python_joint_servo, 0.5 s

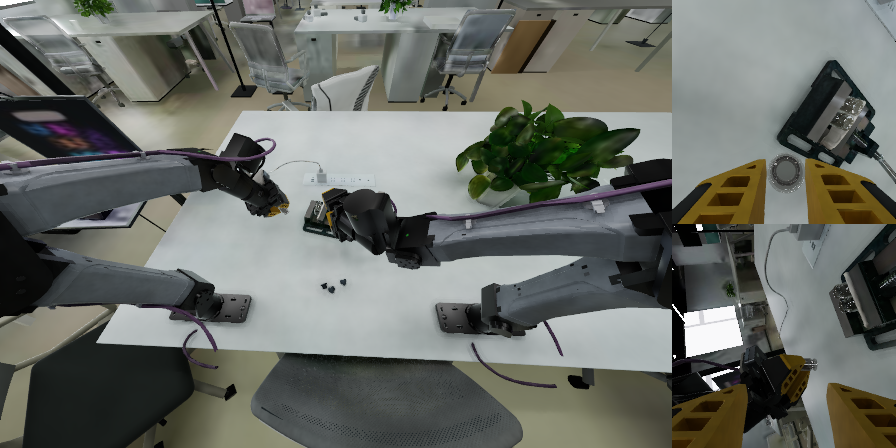R joints 70 90 47 20 29 105, 226 40 177, 73 59 -34, -30 -17 -94, 46. L joints -24 78 51 -38 10 -55, 273 192 108, 31 -34 -89, 40 -80 44, 20. Camera -79 2 554, 55 4 -83, 4 -100 -2
right.servo_j([1.217, 1.577, 0.827, 0.347, 0.501, 1.835])
right.gripper.move(0.046)
left.servo_j([-0.427, 1.369, 0.896, -0.655, 0.181, -0.962])
left.gripper.move(0.020)

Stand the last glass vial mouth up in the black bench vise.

right.servo_j([1.255, 1.761, 0.969, 0.360, 0.542, 1.866])
left.servo_j([-0.281, 1.488, 1.021, -0.850, 0.583, -1.115])
left.gripper.move(0.016)
